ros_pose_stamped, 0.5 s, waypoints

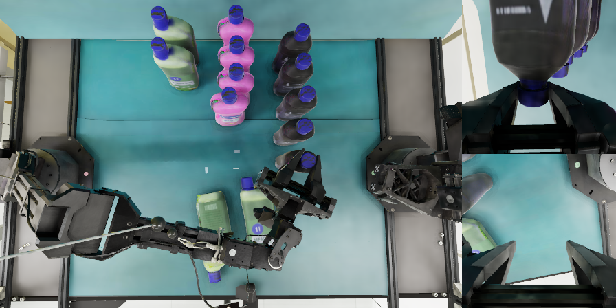R -29 -295 240, 0 0 -100, -27 -96 0, 55. L 32 -157 186, 88 -41 -23, 43 90 0, 27. Camera -2 3 701, 8 -1 -100, 0 -100 1
right_pose: {position: {x: -0.0288, y: -0.2947, z: 0.2405}, orientation: {x: 0.991, y: -0.137, z: -0.001, w: 0.000}}
right_gripper: {position: 0.0548}
left_pose: {position: {x: 0.0317, y: -0.1569, z: 0.1860}, orientation: {x: 0.171, y: 0.766, z: -0.136, w: 0.605}}
left_gripper: {position: 0.0275}

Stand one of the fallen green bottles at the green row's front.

right_pose: {position: {x: -0.0289, y: -0.2945, z: 0.2404}, orientation: {x: 0.990, y: -0.138, z: -0.001, w: 0.000}}
left_pose: {position: {x: 0.0304, y: -0.1571, z: 0.1808}, orientation: {x: 0.175, y: 0.764, z: -0.132, w: 0.606}}
left_gripper: {position: 0.0554}
